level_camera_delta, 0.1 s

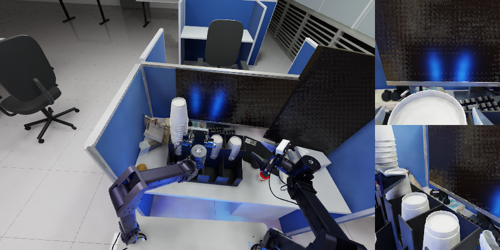R 345 580 396, -71 1 71, 71 2 71, 88. L 76 602 500, 9 3 100, 100 1 -9, 76. Camera 869, 2 74 68, 100 -3 0

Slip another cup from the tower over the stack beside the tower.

R500500500500500500500 L498496486500500501502
